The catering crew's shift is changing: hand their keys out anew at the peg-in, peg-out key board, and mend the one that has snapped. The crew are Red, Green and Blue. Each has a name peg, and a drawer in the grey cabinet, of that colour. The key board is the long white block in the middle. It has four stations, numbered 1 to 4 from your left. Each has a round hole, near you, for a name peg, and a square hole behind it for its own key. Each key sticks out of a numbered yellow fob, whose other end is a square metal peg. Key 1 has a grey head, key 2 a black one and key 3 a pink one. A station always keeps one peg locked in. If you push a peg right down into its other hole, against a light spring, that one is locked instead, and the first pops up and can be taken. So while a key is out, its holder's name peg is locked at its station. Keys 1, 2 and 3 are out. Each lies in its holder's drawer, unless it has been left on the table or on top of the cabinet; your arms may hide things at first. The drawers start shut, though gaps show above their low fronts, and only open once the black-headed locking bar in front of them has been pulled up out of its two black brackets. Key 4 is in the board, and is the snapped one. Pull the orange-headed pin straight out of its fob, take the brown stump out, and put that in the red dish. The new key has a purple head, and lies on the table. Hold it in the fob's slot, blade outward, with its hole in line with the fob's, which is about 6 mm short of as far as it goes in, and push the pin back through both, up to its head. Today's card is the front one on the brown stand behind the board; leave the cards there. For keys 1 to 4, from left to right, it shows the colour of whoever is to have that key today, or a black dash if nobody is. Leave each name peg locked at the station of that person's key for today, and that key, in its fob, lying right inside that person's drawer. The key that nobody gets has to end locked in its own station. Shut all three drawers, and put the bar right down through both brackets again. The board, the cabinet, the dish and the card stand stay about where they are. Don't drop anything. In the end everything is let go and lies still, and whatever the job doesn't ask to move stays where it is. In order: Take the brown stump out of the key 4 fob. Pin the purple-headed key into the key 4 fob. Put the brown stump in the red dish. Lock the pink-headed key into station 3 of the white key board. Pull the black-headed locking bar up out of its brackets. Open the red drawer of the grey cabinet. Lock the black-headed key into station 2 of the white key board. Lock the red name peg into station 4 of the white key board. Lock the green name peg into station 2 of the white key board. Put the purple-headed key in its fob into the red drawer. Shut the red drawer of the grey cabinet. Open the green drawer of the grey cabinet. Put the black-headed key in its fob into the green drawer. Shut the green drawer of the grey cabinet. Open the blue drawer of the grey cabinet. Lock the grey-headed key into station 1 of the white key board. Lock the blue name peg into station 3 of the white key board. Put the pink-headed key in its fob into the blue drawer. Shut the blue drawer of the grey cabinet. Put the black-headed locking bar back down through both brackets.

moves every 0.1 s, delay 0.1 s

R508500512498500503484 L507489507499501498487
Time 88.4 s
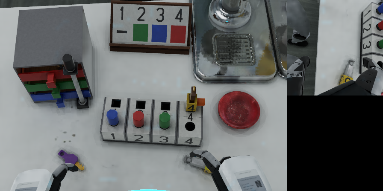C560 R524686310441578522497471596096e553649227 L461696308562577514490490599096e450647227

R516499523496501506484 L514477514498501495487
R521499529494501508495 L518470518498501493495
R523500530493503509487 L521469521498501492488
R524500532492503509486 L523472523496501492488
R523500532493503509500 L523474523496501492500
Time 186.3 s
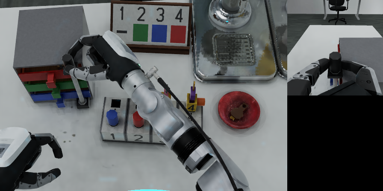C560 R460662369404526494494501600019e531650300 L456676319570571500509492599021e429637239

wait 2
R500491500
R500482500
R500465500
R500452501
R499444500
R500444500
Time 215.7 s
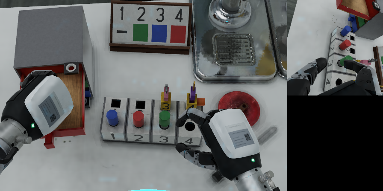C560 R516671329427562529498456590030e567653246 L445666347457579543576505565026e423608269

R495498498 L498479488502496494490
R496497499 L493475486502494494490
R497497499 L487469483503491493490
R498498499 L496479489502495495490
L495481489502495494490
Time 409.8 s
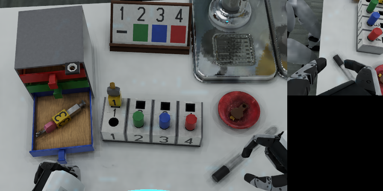C560 R548677316430572504497492600031e578627243 L451698318474580554566474571027e427642249

L495511500
L495513499497499501500e499504508
L495513498497499501500e499503508
L495510495497499501500
L494508493497498501500
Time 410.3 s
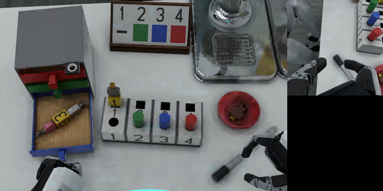C560 R548677316430572504497492600031e578627243 L451700321474580555566474570027e427644251

L495506494
L495505495
L495505495
L495505495
L496504496
L498503497
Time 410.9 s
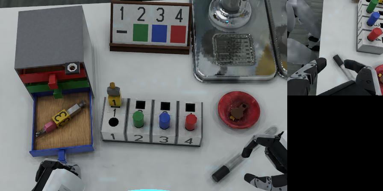C560 R548677316430572504497492600031e578627243 L450702320473580553566475571027e427644251

L499502498
L499501498
hold
hold
hold
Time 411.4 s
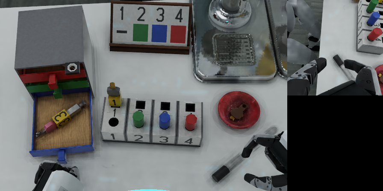C560 R548677316430572504497492600031e578627243 L450702319472581552565476572027e427644251

hold
L498499510
L496499519
L495500531
L492501537
L492501532
L492500533
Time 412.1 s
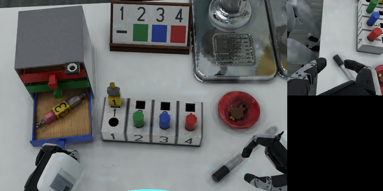C560 R548677316430572504497492600032e578627243 L449702329473580553566475571027e427646257

L491500537
L492500535
L492500531
L492498528
L492497527
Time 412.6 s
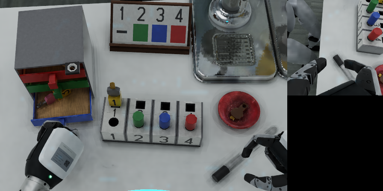C560 R548677316430572504497492600032e578627243 L448703342473581552567476571027e428648265

L493496523
L493496520
L494495515
L494494514
L494493514
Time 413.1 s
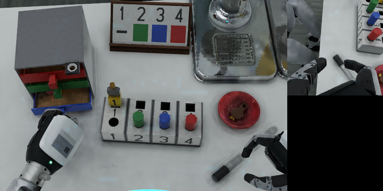C560 R548677316430572504497492600032e578627243 L447704349473582551567477571027e429649269

L494492516502498500500
L495492516502498500500
L494492516502498500500
L494492515503498499500
L495492512502498499500
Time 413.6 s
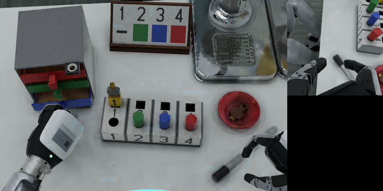C560 R548677316430572504497492600032e578627243 L447704352473582551567478571027e430650271

L495492509502498500500e499496507
L496491508
L496492508503498500500
L496492508503498499500
L496492507
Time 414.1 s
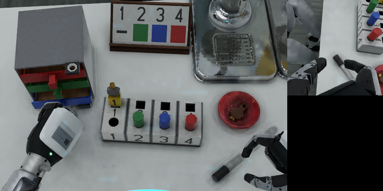C560 R548677316430572504497492600032e578627243 L446704353472582551566478572027e430649273

L498493505
L499496503
L499497503
L500498502
hold
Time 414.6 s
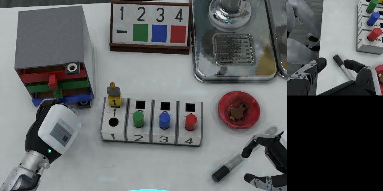C560 R548677316430572504497492600032e578627243 L446703355472581552565476572027e430649273

hold
hold
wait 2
L500500502
L499500505
L499501507
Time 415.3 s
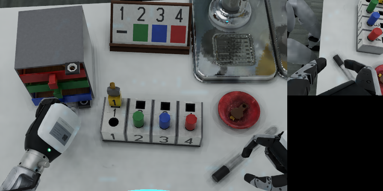C560 R548677316430572504497492600032e578627243 L445702355472580553565476572027e430649274

L499502507
L500502504
L500502501
L500502500
L501502500
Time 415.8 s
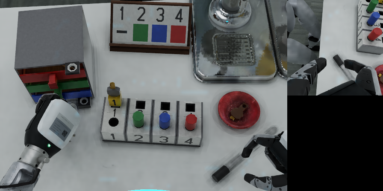C560 R548677316430572504497492600032e578627244 L445702358472580553565475572027e431649275

L500502500
L500502500
L501502500
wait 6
R501511503501495494500 L501502492
R502521506503489489500 L503502484
R504524507503486485500 L509498483497496495500
R505524502501486484500 L512493487495492492500
R506520502501486483500 L517491488492489488500
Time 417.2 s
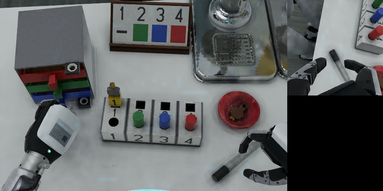C560 R548680319437578501486487598032e579630248 L445703354472582550563476574027e430649273

R506516504502486482500 L517490488491487485500
R506513504503488482500 L517490487491487484500
R506511504504489482500 L518490487491487483500
R506508507505489481500 L517490486491487483500
R505505509507489481500 L517488486491487483500
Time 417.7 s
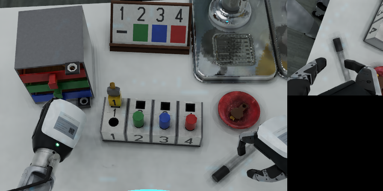C560 R550687321462592493462491592032e580632254 L453699348484594530540478589027e428647270

R504504509507490481500 L516488485491488482500
R504504509508491480500 L516487485491489482500
R504502511509492480500 L515487485491490481500
R505500512510493480500 L515486485492490481500
R506499513511493480500 L513486484493491480500
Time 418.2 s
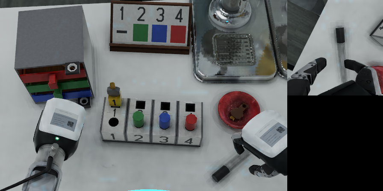C560 R551690323490599498447496585032e581631256 L459695342505599513518486597027e427645269

R506499512511494480500 L512485484494492479500e494490491
R506499512512495479500 L509484483495493478500e492486487
R505499512513496480500 L509482483495494478500
R504498510509497487500 L507481481497496477500
R503497507505499493500 L506477482499498476500
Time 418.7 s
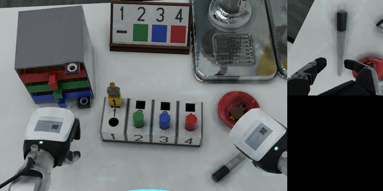C560 R553691326517598512439501580032e580631255 L461690333534594502501497600027e424640263

R502498504502500497500 L502475480501501476500
R501497504 L499471484505503478500
R501498503 L498474491506504484500
R501498503 L495477496507505490500
R501498503 L495482494506506493500
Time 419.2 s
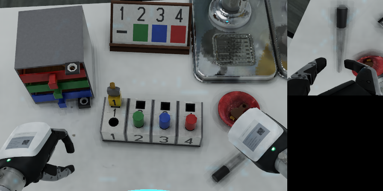C560 R554691327521597514439502579032e580632255 L460683324561579501500499600027e423630249

R500498502 L494487491504505494500
L495490492504504495500
L496492493503503496500
L496494492502503497500
L496495492501502497500
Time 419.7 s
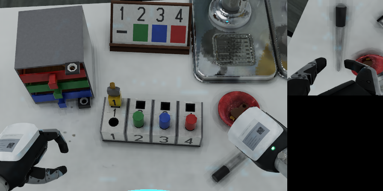C560 R554691328521597515439501579032e580632255 L457678321567574501506493600027e424627244

L496496492501502497500
L496496492501502496500
L497498494
L498499496
L499499498
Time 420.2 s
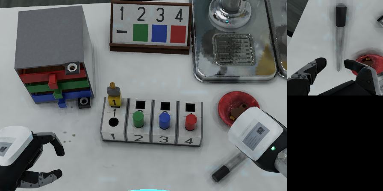C560 R554691328521597515439502579032e580632255 L456676319569572499510491599027e424627243

L499500498
L499500498
L499501498
hold
hold
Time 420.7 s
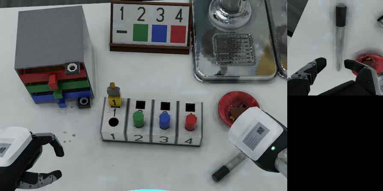C560 R554691328521597515439502579032e580632255 L456676319570571500510491599028e424627243

hold
hold
hold
R491506495
R483512490
R477516486
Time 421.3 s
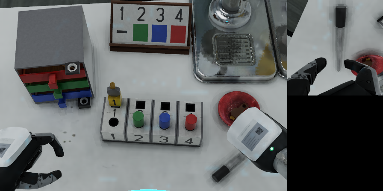C560 R553691327522596515439502579032e580632255 L456676319570571500509491599028e424627243

R476518484
R475518484
R477517484
R482512488
R490507492
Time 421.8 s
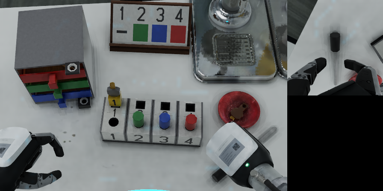C560 R543698322521597515440501580032e577641252 L456676319570571500509491599028e424627243

R494504494
R494509495
R494514495
R495517495
R497515495
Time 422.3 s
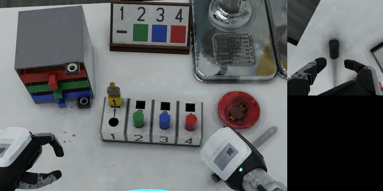C560 R541701322522596515440501580032e576643251 L456676319570571500509491599028e424627243

R496513495
R495509495
R495509496
R495510496
R495511495
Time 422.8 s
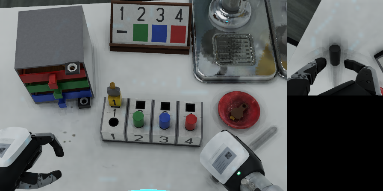C560 R541704321522596515440501580032e574645251 L456676319570571500509491599028e424627243

R495509495
R495506495
R495504496
R495503496499498501466
R495503496499498501466
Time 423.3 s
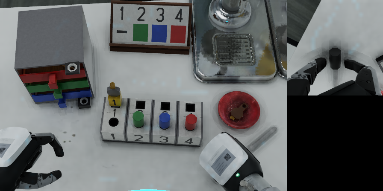C560 R541706321522596515440501580025e574646251 L456676319570571500509491599028e424627243

R495503495499499501487
R495503495499499501487
R496503496499499501487
R497503496
R498502496
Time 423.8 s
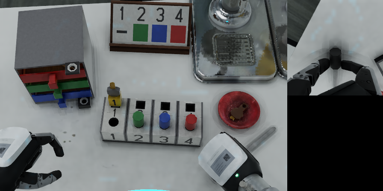C560 R540706321522596516439500579019e574646251 L456676319570571500509491599028e424627243

R499502496
R499502497
R499502497
R500502498
R500502498
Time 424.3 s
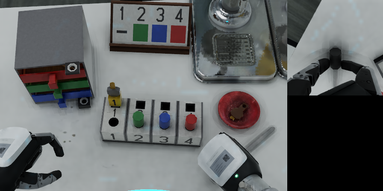C560 R540706321521596517439500579019e574646251 L456676319570571500509491599028e424627243

R500502498
R500501498
R500501498
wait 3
R500493499
R500485499
R500478500
R500471507503501501490
R496451520503503508490
